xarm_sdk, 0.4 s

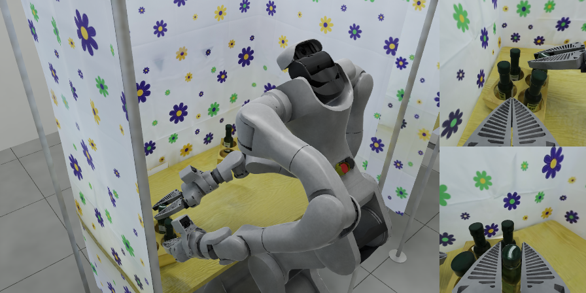R 318 340 135, 38 80 -47, 91 -42 0, 39. L 183 395 116, 78 9 -61, 11 -99 0, 0. Camera -650 853 1153, 64 -53 -56, -64 -77 0
right.set_servo_cartesian([317.9, 339.5, 135.4, 179.5, -61.7, 65.3])
right.set_gripper_position(274)
left.set_servo_cartesian([182.5, 394.6, 116.2, -180.0, -52.2, 6.3])
left.set_gripper_position(0)

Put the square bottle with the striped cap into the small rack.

right.set_servo_cartesian([314.9, 341.8, 152.5, 180.2, -61.6, 64.8])
right.set_gripper_position(0)
left.set_servo_cartesian([182.6, 394.6, 116.2, -180.0, -52.2, 6.4])
